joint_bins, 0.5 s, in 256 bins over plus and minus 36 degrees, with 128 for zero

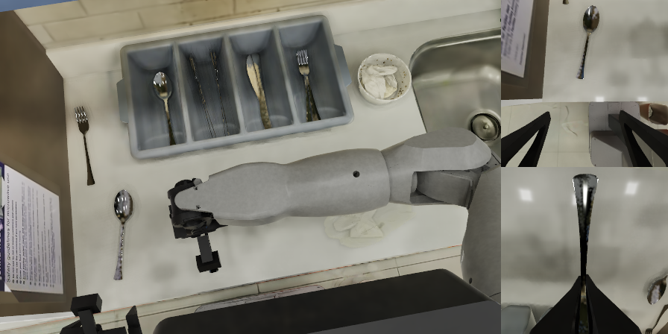R joints -53 -21 91 108 40 6 88, 345 106 81, 3 -2 -100, -8 100 -2, 6. L joints -59 -8 20 -145 -10 48 28, 186 303 110, 57 -1 -82, 1 -100 1, 89. Camera 177 33 991, 29 -5 -96, -16 -99 0

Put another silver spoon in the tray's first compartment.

128 128 129 128 128 128 128 0 128 128 128 128 128 128 128 253
